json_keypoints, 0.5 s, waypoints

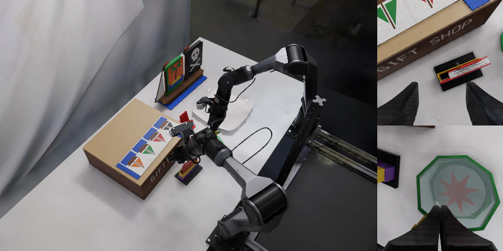R 281 -11 94, -6 41 -91, 12 -90 -41, 0. L 264 208 200, 42 -15 -89, -44 -90 -6, 47. Camera -109 693 1158, 36 -49 -79, -81 -59 0
{"right": {"points": [288.2, -59.9, 203.1, 280.0, -1.6, 98.1, 282.5, -19.6, 89.8]}, "left": {"points": [213.7, 225.4, 307.7, 249.5, 177.4, 198.4, 278.9, 237.7, 202.2]}}

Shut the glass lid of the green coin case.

{"right": {"points": [250.7, -43.3, 151.1, 243.0, 15.5, 46.3, 245.4, -2.5, 37.9]}, "left": {"points": [213.3, 225.5, 307.8, 249.4, 177.8, 198.5, 278.5, 237.5, 202.4]}}
